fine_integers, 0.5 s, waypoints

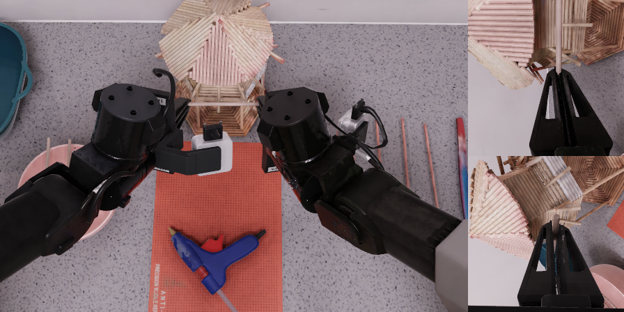R 426 -44 189, 74 27 -62, -64 0 -77, 3. L 424 64 191, 70 -38 -60, -65 0 -76, 3. Camera 149 7 857, 30 -2 -95, 0 -100 2
42604,-4358,18899,-17258,15137,-5350,324,42390,6376,19094,-16299,19564,-11750,332

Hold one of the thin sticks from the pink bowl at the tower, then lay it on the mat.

41591,-4445,18757,-17276,15188,-5338,0,41445,6464,18806,-16292,19497,-11669,1602
